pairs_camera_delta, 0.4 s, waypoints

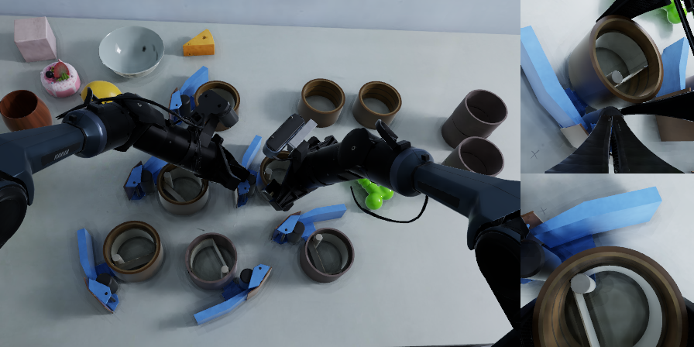R 42 4 757, -46 12 88, 62 -66 41, 87. L -34 -1 717, 67 31 67, 51 46 -73, 2. Camera 704, 9 -46 -88

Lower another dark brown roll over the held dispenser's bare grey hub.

R: position x=+0 y=-1 z=-2 rotation rx=-0.1 ry=+0.2 rz=+0.0 grip=+13 | L: position x=-2 y=+6 z=+4 rotation rx=-0.7 ry=-1.2 rz=+0.9 grip=-1
